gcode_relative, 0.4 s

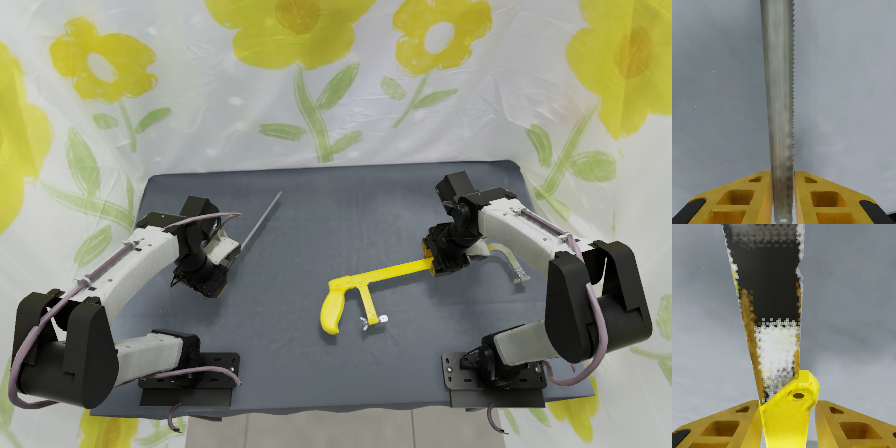R 220 -205 60, 1 23 -97, -97 -24 -6, 25. L 165 278 58, -3 0 -100, -45 -89 1, 9. Camera -146 -14 872, 50 2 -87, 0 -100 -2

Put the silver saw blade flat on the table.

T1 G91 G1 X13.4 Y22.9 Z18.0 A4.2 B-12.8 C6.8 S0.0
T2 G91 G1 X14.2 Y49.8 Z-14.6 A0.0 B0.1 C14.6 S0.0
